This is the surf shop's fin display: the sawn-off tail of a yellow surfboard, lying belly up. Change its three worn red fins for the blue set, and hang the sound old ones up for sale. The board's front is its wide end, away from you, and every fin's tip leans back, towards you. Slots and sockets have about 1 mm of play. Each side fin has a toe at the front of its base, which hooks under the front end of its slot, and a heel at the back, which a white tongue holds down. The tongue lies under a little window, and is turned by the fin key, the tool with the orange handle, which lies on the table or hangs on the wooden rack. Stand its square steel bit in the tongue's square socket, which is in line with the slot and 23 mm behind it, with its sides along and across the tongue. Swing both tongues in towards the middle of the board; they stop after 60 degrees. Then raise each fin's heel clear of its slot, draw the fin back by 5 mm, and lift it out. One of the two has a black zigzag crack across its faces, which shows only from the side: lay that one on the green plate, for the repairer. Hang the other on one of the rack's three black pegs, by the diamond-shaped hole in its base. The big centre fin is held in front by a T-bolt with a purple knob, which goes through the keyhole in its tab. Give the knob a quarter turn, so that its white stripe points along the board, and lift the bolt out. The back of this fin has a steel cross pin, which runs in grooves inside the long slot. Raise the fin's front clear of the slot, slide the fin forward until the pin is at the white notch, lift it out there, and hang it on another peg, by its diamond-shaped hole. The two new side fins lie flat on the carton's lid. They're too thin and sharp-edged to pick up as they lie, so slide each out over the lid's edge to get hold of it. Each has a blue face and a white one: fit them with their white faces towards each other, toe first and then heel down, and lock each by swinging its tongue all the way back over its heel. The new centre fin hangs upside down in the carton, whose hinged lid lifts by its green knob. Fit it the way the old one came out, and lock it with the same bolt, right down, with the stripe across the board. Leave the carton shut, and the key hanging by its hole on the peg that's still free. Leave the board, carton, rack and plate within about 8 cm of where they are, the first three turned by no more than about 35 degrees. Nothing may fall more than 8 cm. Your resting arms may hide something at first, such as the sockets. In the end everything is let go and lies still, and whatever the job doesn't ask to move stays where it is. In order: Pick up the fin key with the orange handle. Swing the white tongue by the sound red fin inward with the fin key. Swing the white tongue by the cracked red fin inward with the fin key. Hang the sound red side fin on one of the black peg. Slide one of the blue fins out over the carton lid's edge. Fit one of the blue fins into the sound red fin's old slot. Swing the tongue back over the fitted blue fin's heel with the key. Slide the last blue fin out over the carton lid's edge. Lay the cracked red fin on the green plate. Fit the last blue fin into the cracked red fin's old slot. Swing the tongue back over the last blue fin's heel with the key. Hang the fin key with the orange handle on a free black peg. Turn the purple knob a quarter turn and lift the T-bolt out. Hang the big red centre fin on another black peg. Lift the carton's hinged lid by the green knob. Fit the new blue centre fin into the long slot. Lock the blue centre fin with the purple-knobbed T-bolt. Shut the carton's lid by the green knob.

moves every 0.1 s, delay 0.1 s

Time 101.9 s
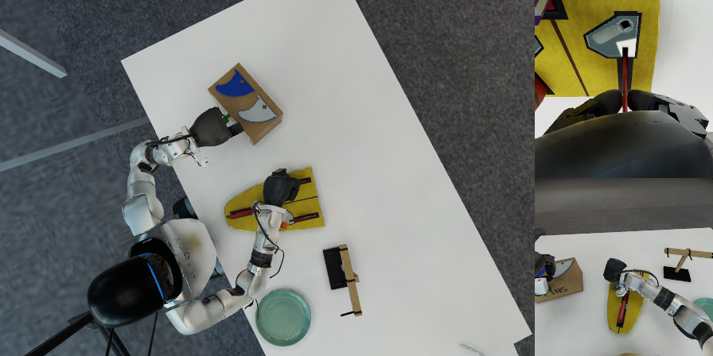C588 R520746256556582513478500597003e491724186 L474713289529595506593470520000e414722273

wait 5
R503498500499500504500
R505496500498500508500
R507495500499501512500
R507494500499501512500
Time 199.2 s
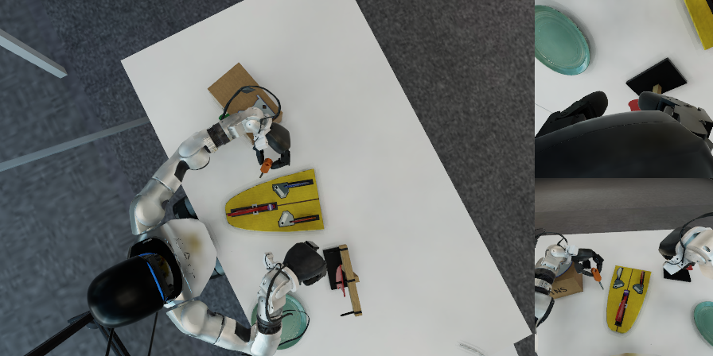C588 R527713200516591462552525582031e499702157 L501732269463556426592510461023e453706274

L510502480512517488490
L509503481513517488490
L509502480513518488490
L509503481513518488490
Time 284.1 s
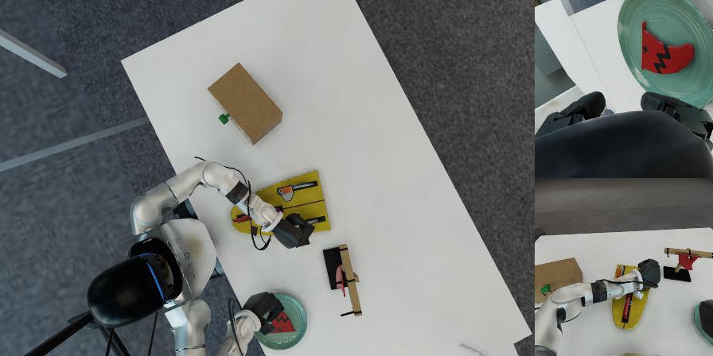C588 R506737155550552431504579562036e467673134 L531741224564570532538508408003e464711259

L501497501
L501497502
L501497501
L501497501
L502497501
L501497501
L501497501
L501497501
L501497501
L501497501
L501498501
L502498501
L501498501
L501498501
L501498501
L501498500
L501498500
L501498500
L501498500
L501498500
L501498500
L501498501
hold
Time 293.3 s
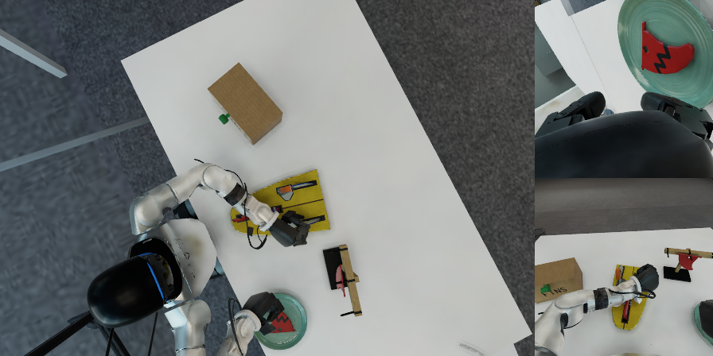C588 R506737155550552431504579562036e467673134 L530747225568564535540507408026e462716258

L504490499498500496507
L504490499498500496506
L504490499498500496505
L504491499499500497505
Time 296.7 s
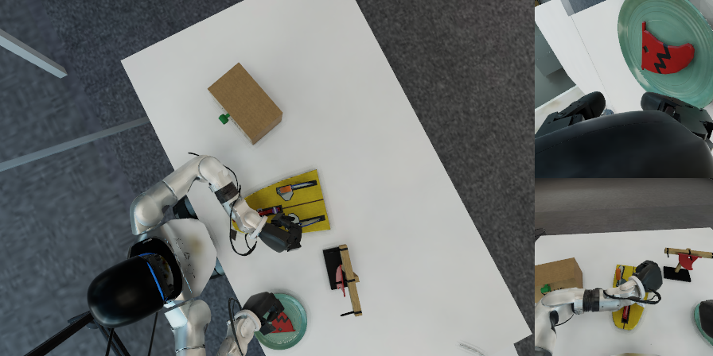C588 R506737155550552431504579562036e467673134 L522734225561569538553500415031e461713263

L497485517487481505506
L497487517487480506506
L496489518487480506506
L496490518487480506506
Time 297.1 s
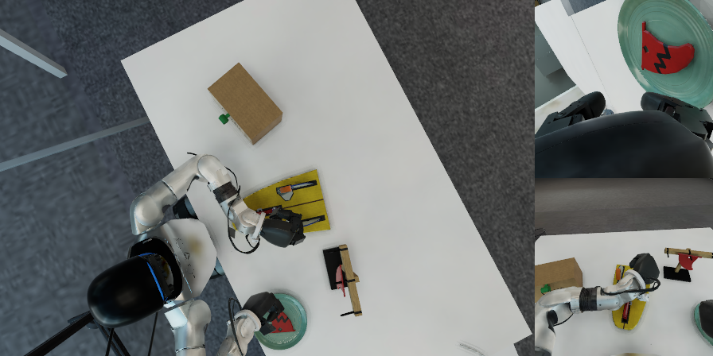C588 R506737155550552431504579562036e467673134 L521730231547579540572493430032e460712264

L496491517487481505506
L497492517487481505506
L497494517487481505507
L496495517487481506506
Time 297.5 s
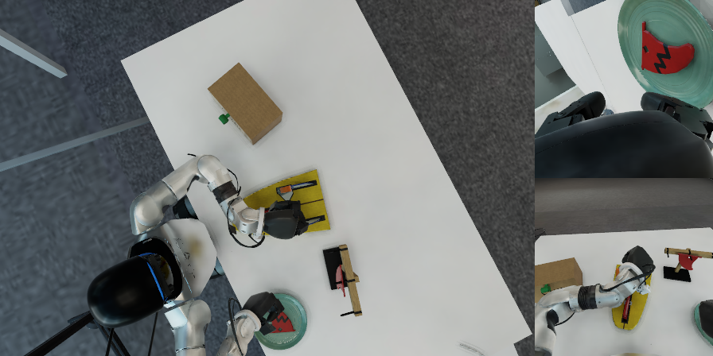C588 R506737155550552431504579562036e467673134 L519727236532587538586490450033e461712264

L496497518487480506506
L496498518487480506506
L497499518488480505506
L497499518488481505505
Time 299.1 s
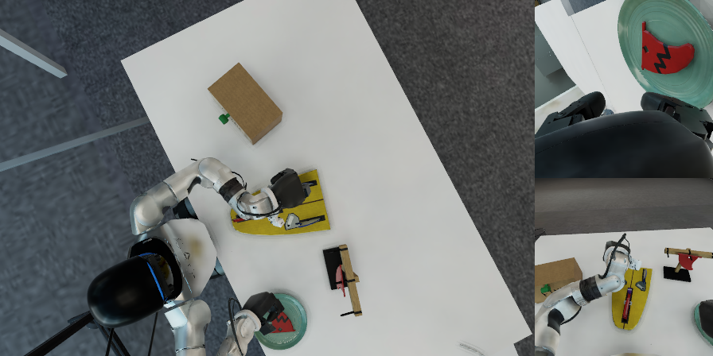C588 R506737155550552431504579562036e467673134 L515729252498600509599501511036e462712262

L501498501
L501498500
L501498500
L501498500
L501498501
L501498500
L501498500
L501498501
L501498501
L500504501
L500510502
L500514502
L501513502
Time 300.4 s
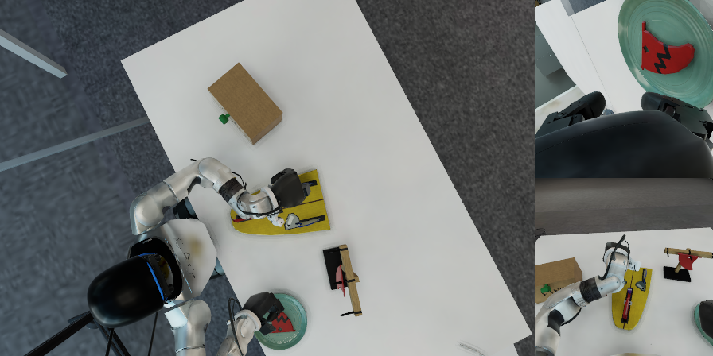C588 R506737155550552431504579562036e467673134 L515731252498600509599501511036e462713262

L501511501
L500507501
L500507501
L500508501
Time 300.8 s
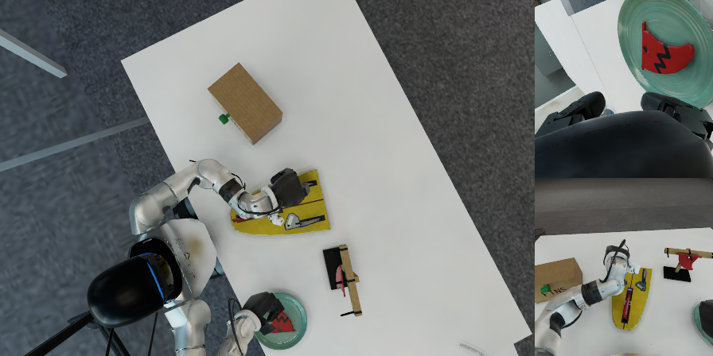C588 R506737155550552431504579562036e467673134 L516734252498600510599501511036e461715261

L500509501
L500509501
L500506501
L499504500
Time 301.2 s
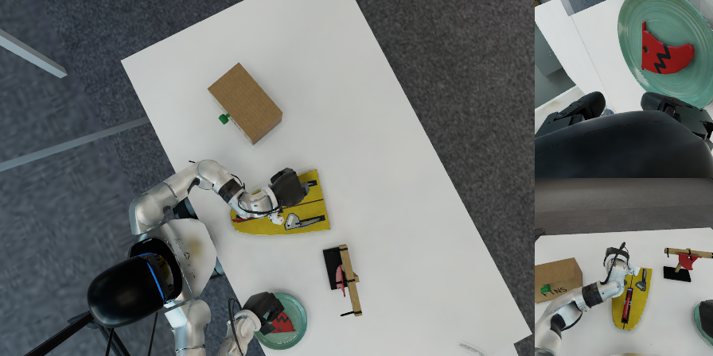C588 R506737155550552431504579562036e467673134 L516736253499599510599500511036e460716261

L499502499500500500462
L499502499500500500462
L499502499500500501474
L499502499500500501481
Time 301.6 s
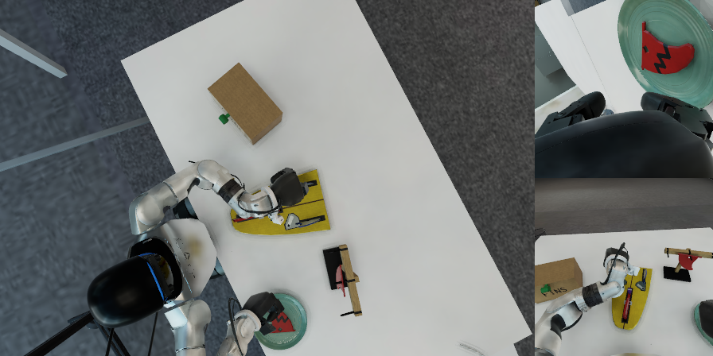C588 R506737155550552431504579562036e467673134 L516737253499600510599500512023e460717261

L499502499501501501481
L499502499501501501481
L499502499
L499502499
L499502499
L499502500
L499502500
hold
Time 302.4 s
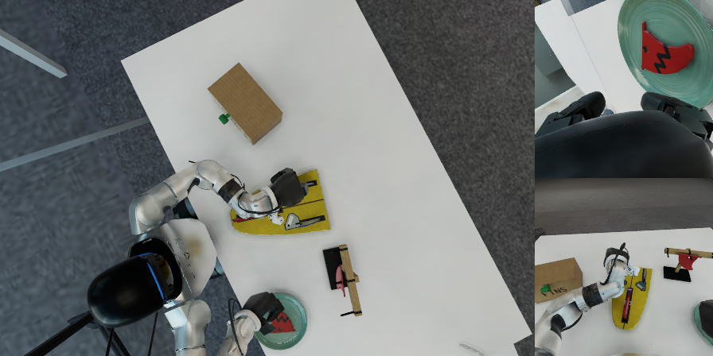C588 R506737155550552431504579562036e467673134 L516737253499599510599500511023e460717261

L499502500
L499502500
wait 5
L496501499499499500490
L493500498500498500490
L491499497
L490499497500497501490
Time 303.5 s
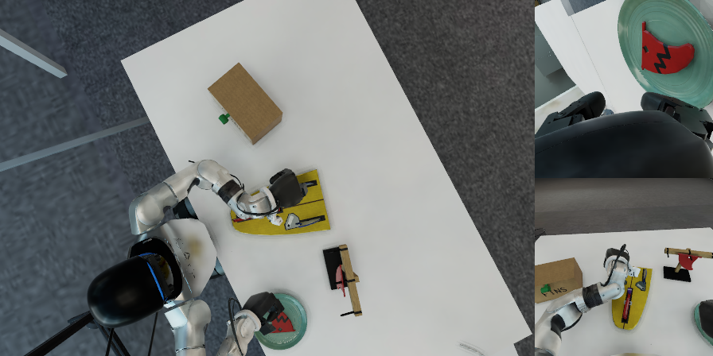C588 R506737155550552431504579562036e467673134 L515737252500599511599499511023e460717261

L491498498
L493497498
L496495499
L499492500
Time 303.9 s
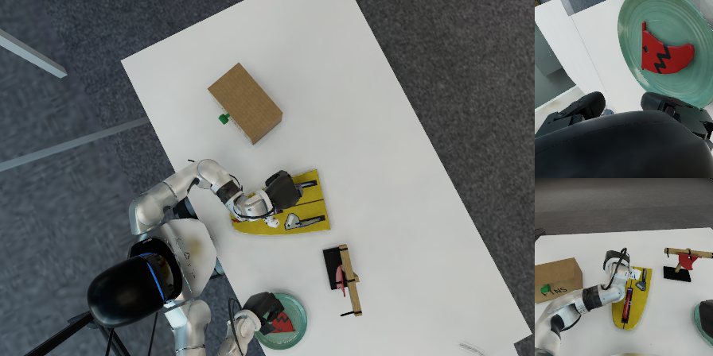C588 R506737155550552431504579562036e467673134 L512737251497599511599501513022e460717261

L500487501
L502482501
L502478502
L503476502500499497490
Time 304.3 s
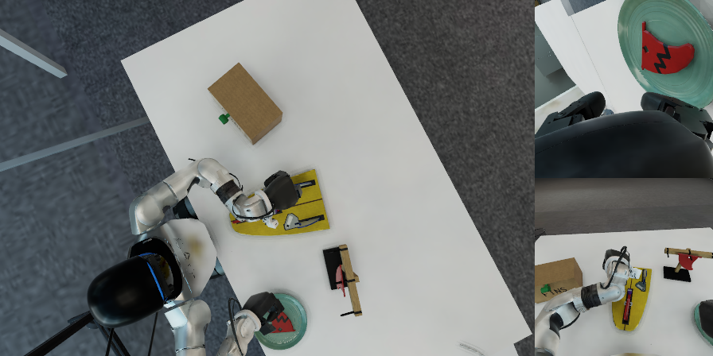C588 R506737155550552431504579562036e467673134 L511734251495599511599503514022e461715262

L503475501500500496490
L503475499500501495490
L501482492499508491490
L500490484499514487490
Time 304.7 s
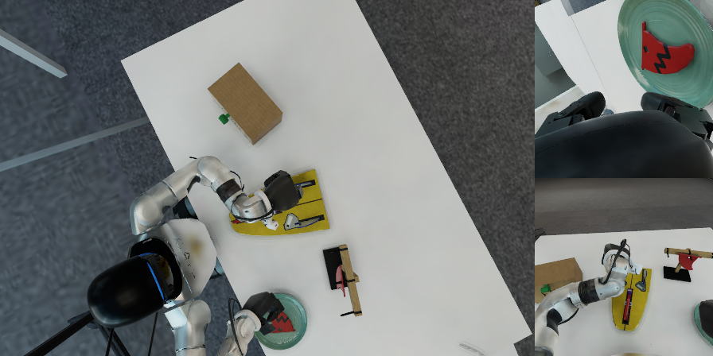C588 R506737155550552431504579562036e467673134 L511728250497599511599502512022e461712263

L499494479498518485490
L499495478499519484490
L499495478499519484490
L498496477499520484490
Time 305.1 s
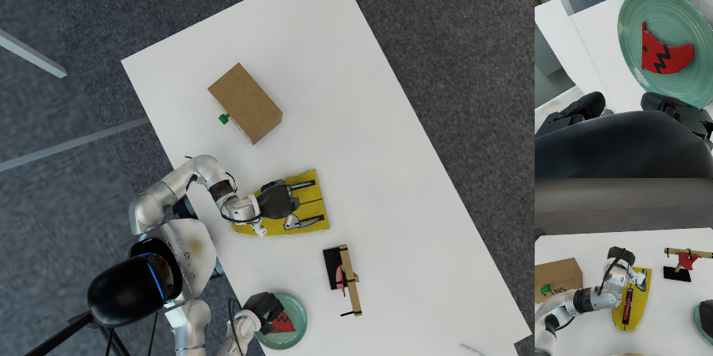C588 R506737155550552431504579562036e467673134 L510728243513599508599488492022e458716264

L498496476499520485490
L498497476498520485490
L498497476498520485490
L498497476498520485490
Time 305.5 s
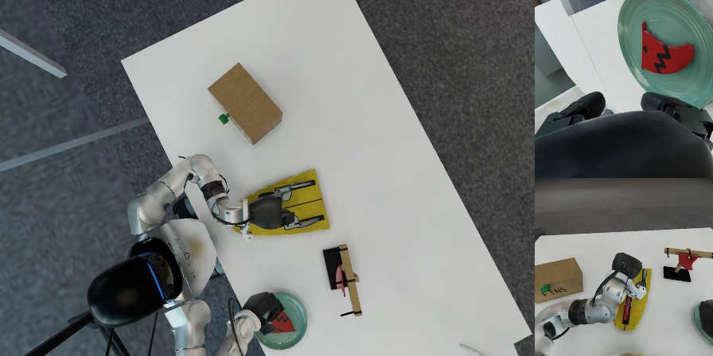C588 R506737155550552431504579562036e467673134 L509729235530595501591472470022e453720265

L498497476498520485490
L497497476498520485490
L497498478498519486490
L497497480498516488490
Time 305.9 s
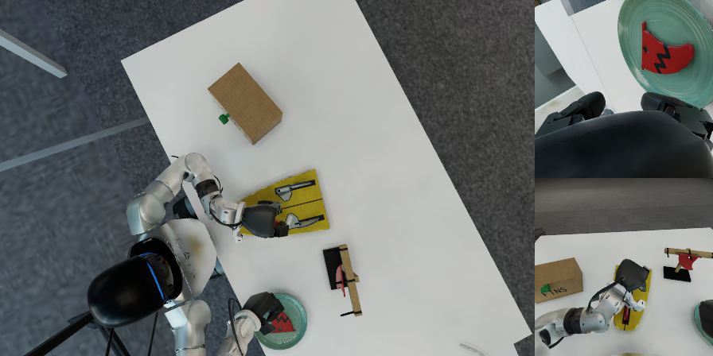C588 R506737155550552431504579562036e467673134 L508730227544590491576458451022e448723266

L498497483498513490490
L499497490499508493490
L499498493499507495490
L499498493499506495490
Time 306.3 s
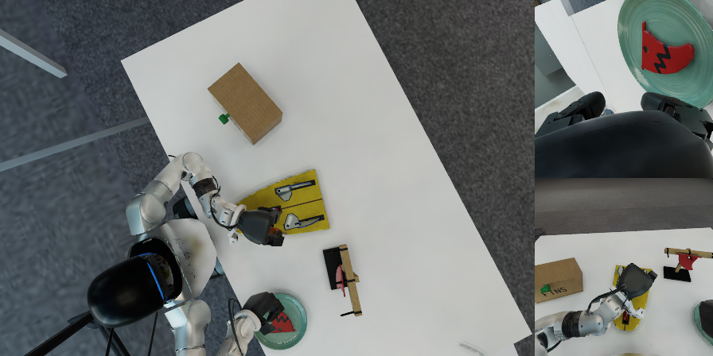C588 R506737155550552431504579562036e467673134 L507730222550585484564451441022e446724267

L499498492498507495490
L499498492498507494490
L499498492498507494490
L500498494499506495490
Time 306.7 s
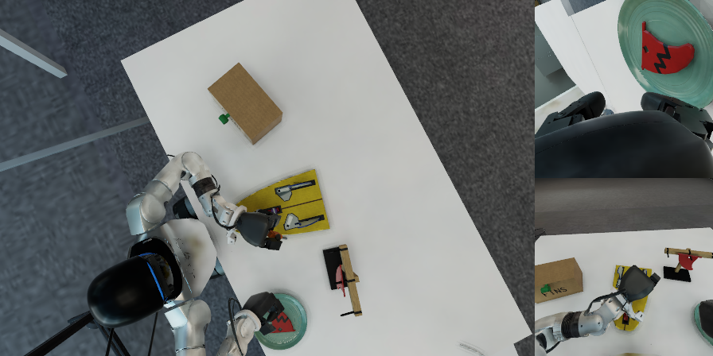C588 R506737155550552431504579562036e467673134 L506730219553582479556447436022e446724267

L500497496499503497490
L500497499
L501496500
L501495500
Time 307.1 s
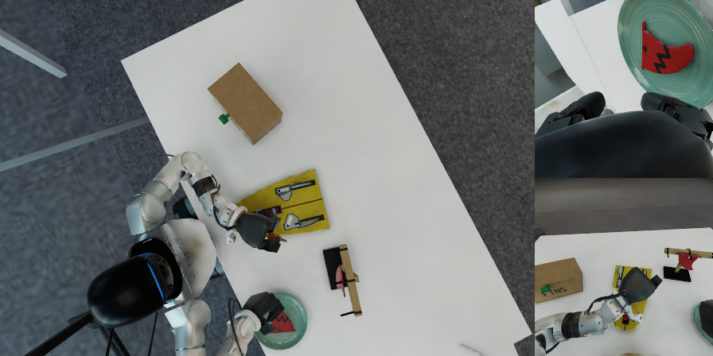C588 R506737155550552431504579562036e467673134 L506731218554581477553447434022e446724267

L501495500
L501495500
L501495501
L501495501
L501495500
L501495500
L501495500
L501495500
L501495500
L501495501
L501495501
L501495500
L501495500
L501495500
L501495501
L501495500
L501495500
L501495500
L501495501
L504495502500495503490
L507495502501490508490
L509494503501486511490
L510494505502484512490
L511496507502484512490
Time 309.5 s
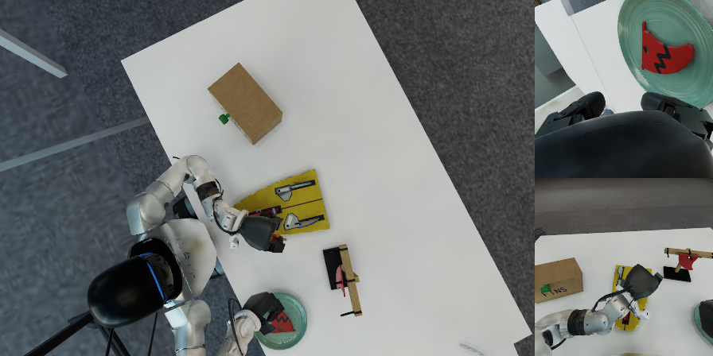C588 R506737155550552431504579562036e467673134 L508731218546588484565455439022e450724264

L512496507502484512490
L512497508502483512490
L513496508502483512490
L513497509502483512490
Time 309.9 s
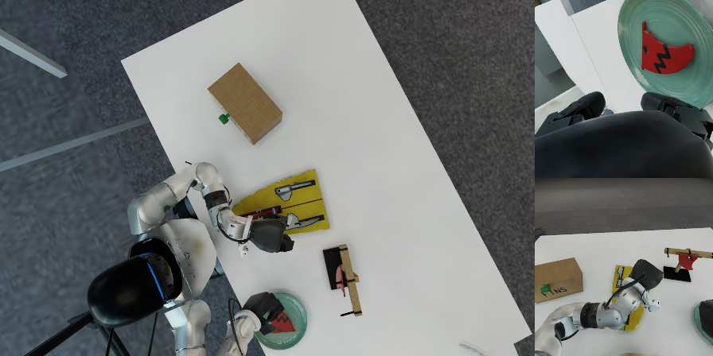C588 R506737155550552431504579562036e467673134 L511731219531595495582470450022e457722259

L514498510502483512490
L514499510501483512490
L514499510501484511490
L510498508500489507490
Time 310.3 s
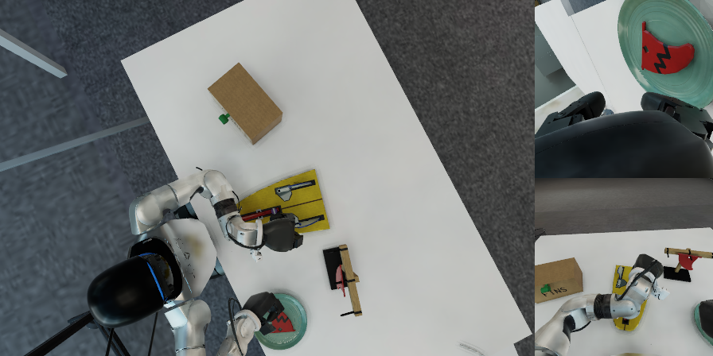C588 R506737155550552431504579562036e467673134 L515732221515599503593487466022e464718253

L509499507500490507490
L508498505500491506490
L509498504500491507490
L507498504500493504490
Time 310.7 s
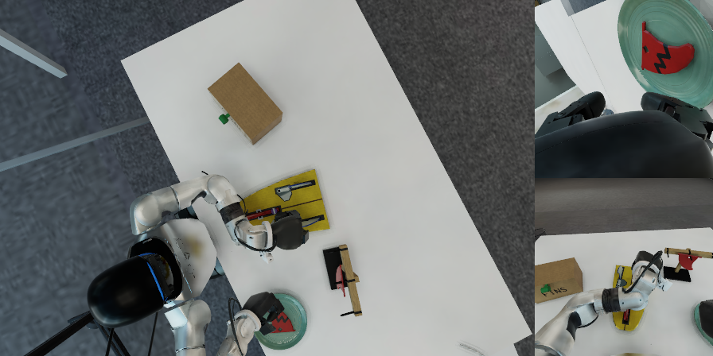C588 R506737155550552431504579562036e467673134 L517733223505600506597497477022e467716250

L505500503499496502490
L503502502
L503501500
L502499499
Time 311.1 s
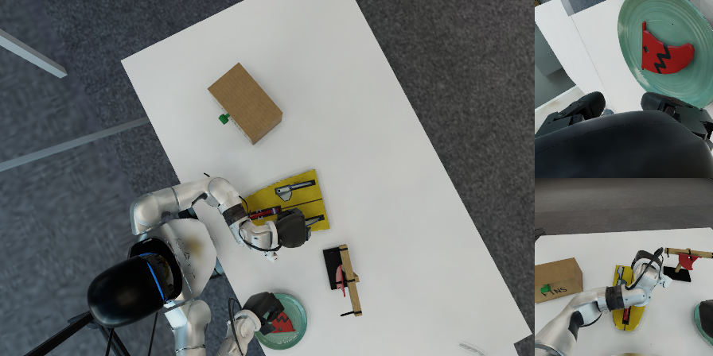C588 R506737155550552431504579562036e467673134 L518734224501600507598501481022e467715249

L502499500
hold
hold
L502502500
L502504500
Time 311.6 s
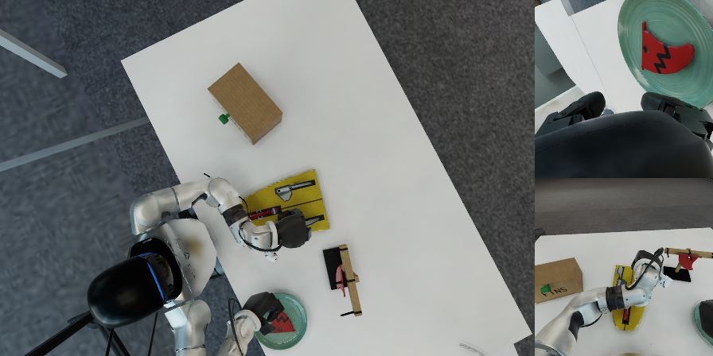C588 R506737155550552431504579562036e467673134 L519734224501600507598500481022e467715248

L501505500
L500506500
L499508501
L498509501
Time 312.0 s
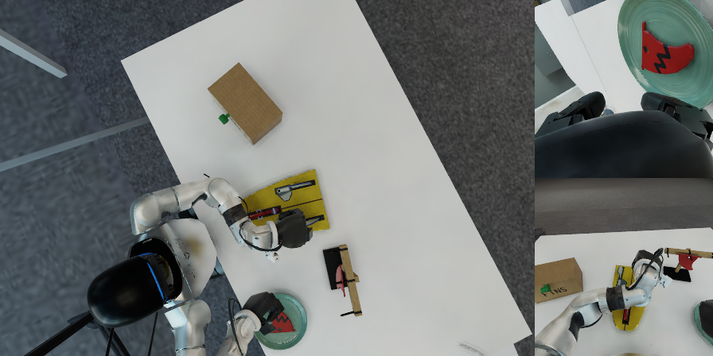C588 R506737155550552431504579562036e467673134 L520734224504600506598497481022e467715248

L498510501
L497511501
L496511500500499503490
L496510501500499504490
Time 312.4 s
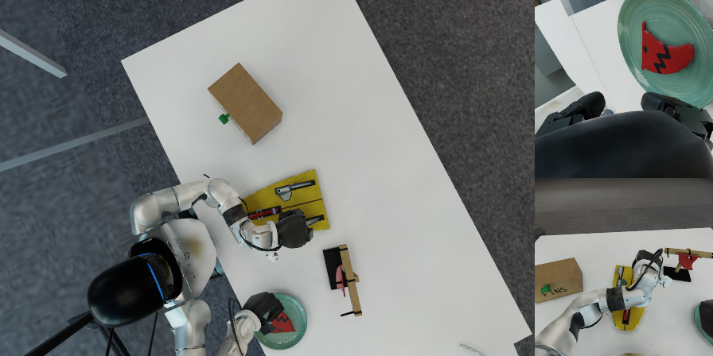C588 R506737155550552431504579562036e467673134 L520734224506600506598495480022e467716248

L496510501500499504490
L496510501500500504490
L495510501500499504490
L495510501500499504490
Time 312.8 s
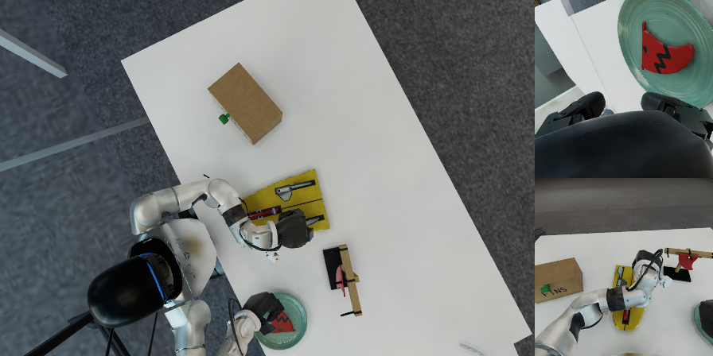C588 R506737155550552431504579562036e467673134 L520734224507600506598494481022e467716248

L495510501500499504490
L495509501500500504490
L495510501500500505490
L495510501500500505490
L495510501500499505490
L495510501500499505490
L496510502500499504490
L492507501500499504490
L489505502500499504490
L488505500500499505490
L490506499500500505490
L495506499500500504490
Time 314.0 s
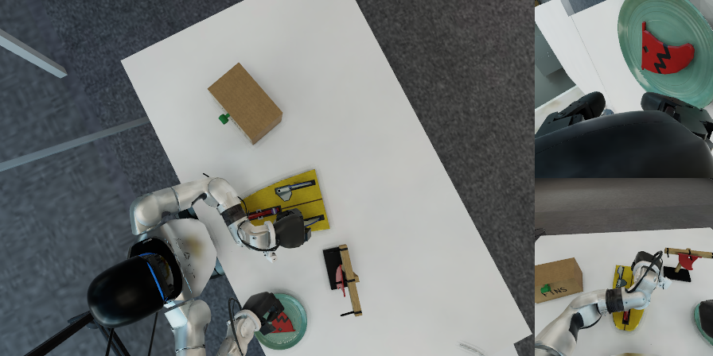C588 R506737155550552431504579562036e467673134 L519735224505600506598496481022e467716248

L497505498500500503490
L499505499500499503490
L500505500500499503490
L499505501500499503490
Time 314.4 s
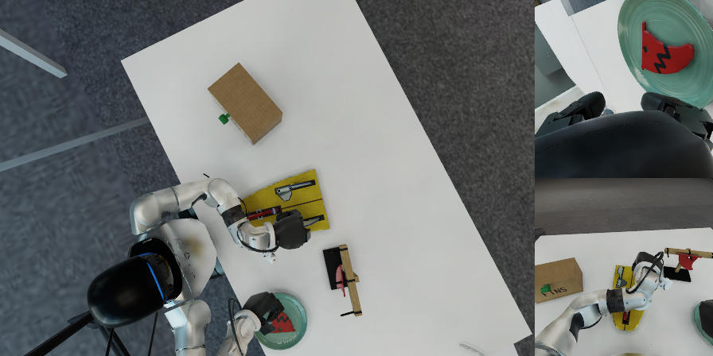C588 R506737155550552431504579562036e467673134 L519735223505600506598496481021e467716248

L499504501
L498504501499499503490
L498504501499500503490
L497504501
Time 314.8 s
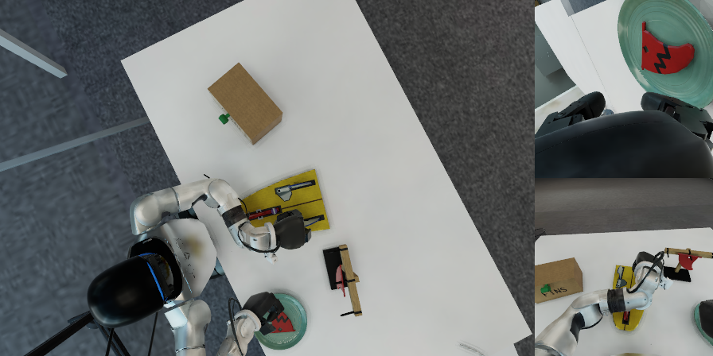C588 R506737155550552431504579562036e467673134 L519735223505600506598496481021e467716248

L497505500499500503490
L497504500
L497504501
L497505501500499503490
L497504500
L498504501
L498505501
L497504501
L498504502
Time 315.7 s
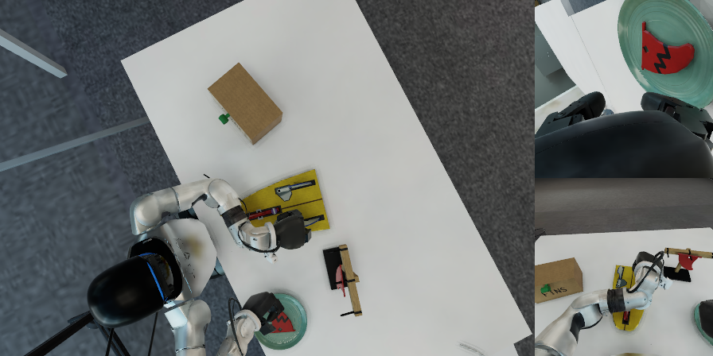C588 R506737155550552431504579562036e467673134 L519735223505600506598496481021e467716248

L499504502
L499504503
L499504504
L498504505
L498504506
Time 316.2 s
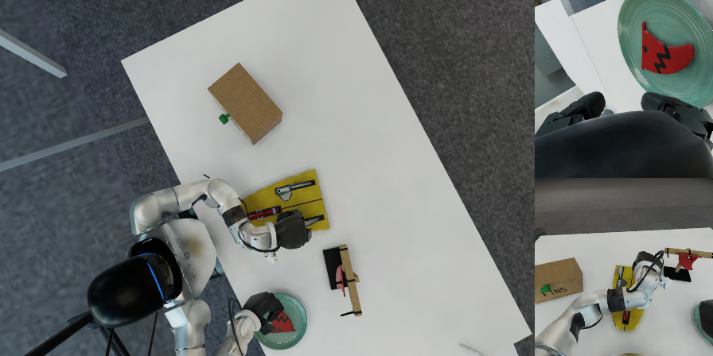C588 R506737155550552431504579562036e467673134 L519735224505600506598496481021e467716248

L497504505
L496504504
L496504503
L496504502
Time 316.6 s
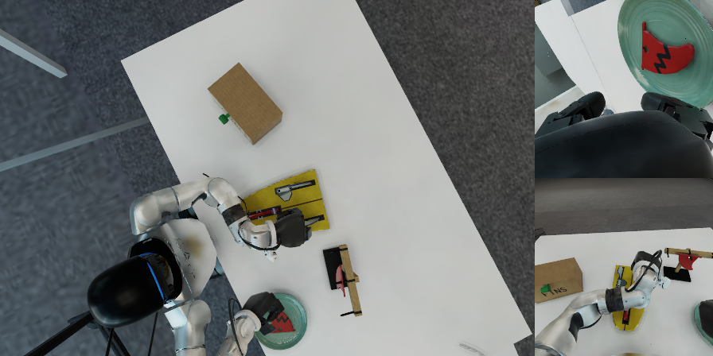C588 R506737155550552431504579562036e467673134 L519735225505600506598496481021e467716249

L497504502
L497504502
L497504501
L497504501
L497504501
L497504501
L497504501
L497504501
L497504501
L497504501
L497504501
L496504501
L495503501
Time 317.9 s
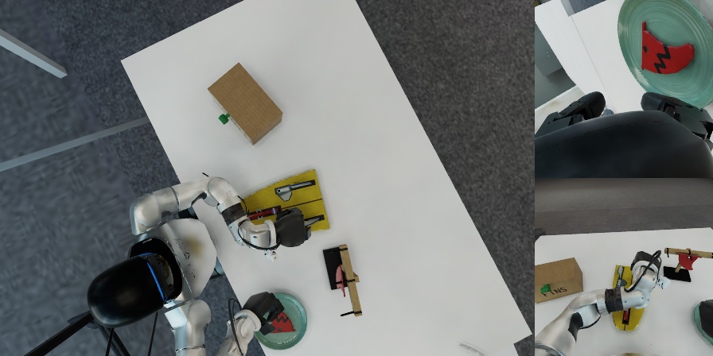C588 R506737155550552431504579562036e467673134 L519735225505600506598497481021e466716249

L495503500
L495503499
L498501498
L498501497
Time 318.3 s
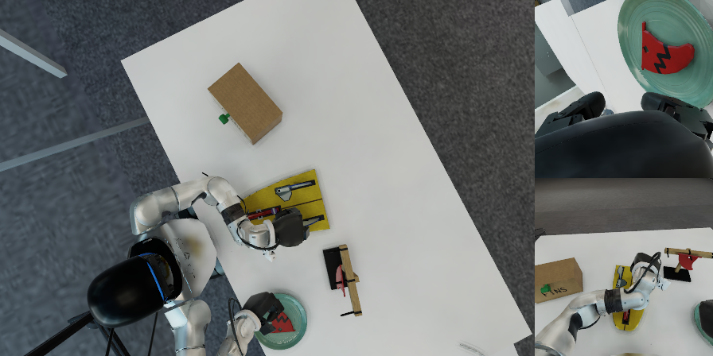C588 R506737155550552431504579562036e467673134 L517736225503600506598498481021e466717249

L499501498
L499501498
hold
hold
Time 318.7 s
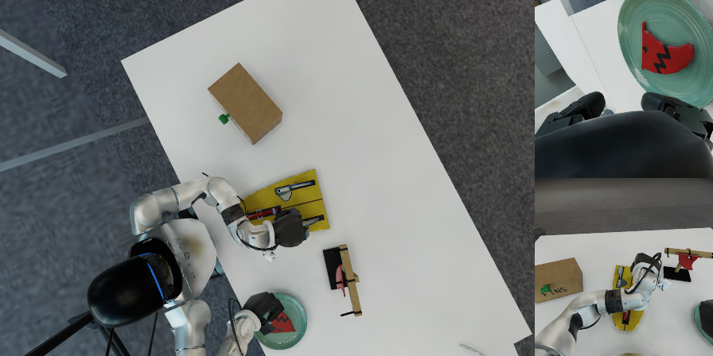C588 R506737155550552431504579562036e467673134 L517736224503600506598498481021e466717249

L499502499
L500503500
L500504500
L501504501
L501504501
L500504501
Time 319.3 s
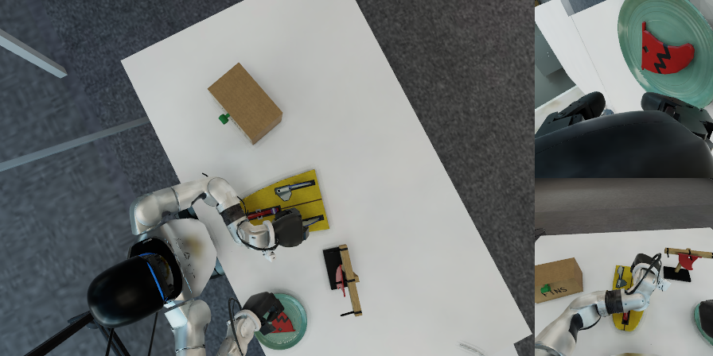C588 R506737155550552431504579562036e467673134 L518737224503600506598498482021e466717249

L499503500
L499503500
L499503500
L499503500
L499503500
L499503500
L499503500
L499503500
L499503500
L499503500
L499503500
L500502500500508501490
L501500500500515501490
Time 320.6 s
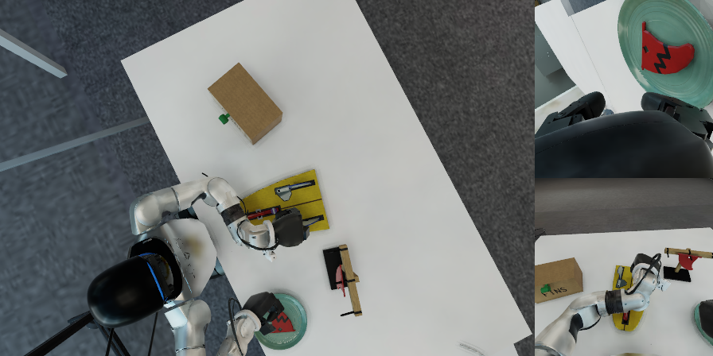C588 R506737155550552431504579562036e467673134 L518737225504600507598497481020e466717249

L501500498499521501490
L501500497499522501490
L501500496499523501490
L502496495498523500490
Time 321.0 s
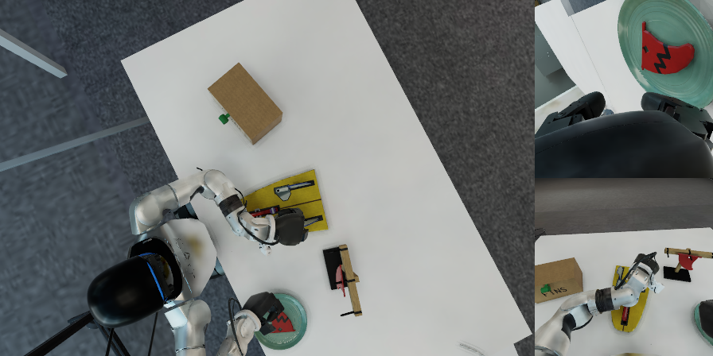C588 R506737155550552431504579562036e467673134 L518738225503600507591500459020e464717255

L502496496498523500490
L501496495498523500490
L501496495498524500490
L501496495498523500490
